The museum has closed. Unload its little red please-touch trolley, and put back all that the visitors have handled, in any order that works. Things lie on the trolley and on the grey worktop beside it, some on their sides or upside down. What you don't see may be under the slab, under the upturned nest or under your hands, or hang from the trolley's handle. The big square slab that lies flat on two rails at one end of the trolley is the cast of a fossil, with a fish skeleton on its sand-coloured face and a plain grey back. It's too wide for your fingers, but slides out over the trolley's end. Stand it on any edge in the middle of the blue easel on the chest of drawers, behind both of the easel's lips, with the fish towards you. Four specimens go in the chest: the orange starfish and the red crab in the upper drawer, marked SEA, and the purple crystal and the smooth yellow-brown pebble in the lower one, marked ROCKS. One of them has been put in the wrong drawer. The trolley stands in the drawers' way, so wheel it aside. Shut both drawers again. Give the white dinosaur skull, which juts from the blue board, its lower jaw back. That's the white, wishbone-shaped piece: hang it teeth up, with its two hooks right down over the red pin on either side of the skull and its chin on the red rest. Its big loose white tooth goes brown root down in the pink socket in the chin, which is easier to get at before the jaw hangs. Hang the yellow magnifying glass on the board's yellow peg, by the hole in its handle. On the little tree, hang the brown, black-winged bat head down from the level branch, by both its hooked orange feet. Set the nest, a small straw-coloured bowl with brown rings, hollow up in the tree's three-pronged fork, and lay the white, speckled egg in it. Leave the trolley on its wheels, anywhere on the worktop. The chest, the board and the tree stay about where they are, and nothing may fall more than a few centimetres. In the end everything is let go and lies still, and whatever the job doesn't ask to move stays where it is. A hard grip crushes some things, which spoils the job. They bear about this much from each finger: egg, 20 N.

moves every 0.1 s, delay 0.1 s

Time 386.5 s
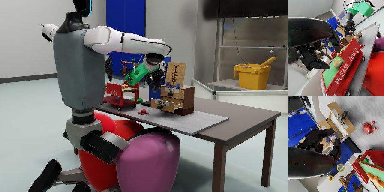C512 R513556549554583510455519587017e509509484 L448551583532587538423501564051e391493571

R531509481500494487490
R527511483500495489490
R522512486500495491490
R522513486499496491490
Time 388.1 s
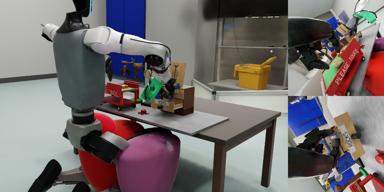C512 R528565543570569520450526583017e509512482 L448551583532587538423501564051e391493571

R502505495
R502505495
R501504496
R501502498
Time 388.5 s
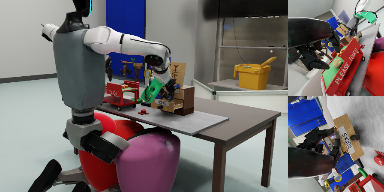C512 R529566542570569519451527583017e508512481 L448551583532587538423501564051e391493571

hold
hold
hold
hold
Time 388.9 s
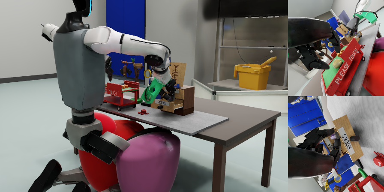C512 R529566542570569519451527583017e508513481 L448551583532587538423501564051e391493571

R500504499
R500507499
R500508500
R500507501
R501508500
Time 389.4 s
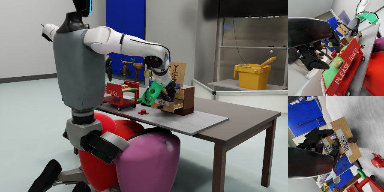C512 R529568541570569519451527583017e508514482 L448551583532587538423501564051e391493571

R501508500
R501506500
R500502501
hold
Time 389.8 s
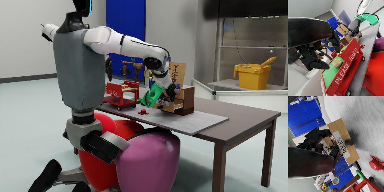C512 R529571541570569519451527583017e508515482 L448551583532587538423501564051e391493571

hold
hold
R499500500500500500514
R499500500500500500512
R499500500500500500509
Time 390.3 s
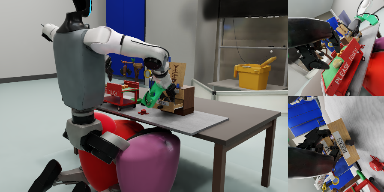C512 R529571541570569519451527583018e508515482 L448551583532587538423501564051e391493571

R499500500499500500505
R489489499
R480478498
R472469500
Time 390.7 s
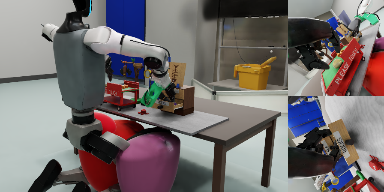C512 R528569540570569517452529583019e508514481 L448551583532587538423501564051e391493571

R470466502
R479476503
R490486503
R497495503
